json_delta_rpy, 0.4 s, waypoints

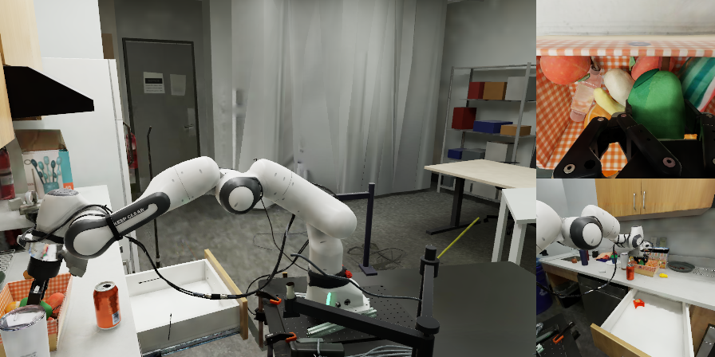R 855 135 268, 31 5 -95, -19 98 -1, 60. Camera 365 1100 856, -15 -96 -24, -99 15 0

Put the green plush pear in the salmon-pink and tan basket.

{"arm": {"position": {"x": 8.7, "y": 1.1, "z": 4.8}, "rotation": {"roll": 0.0, "pitch": -1.4, "yaw": 0.5}, "grip": 0.22}}
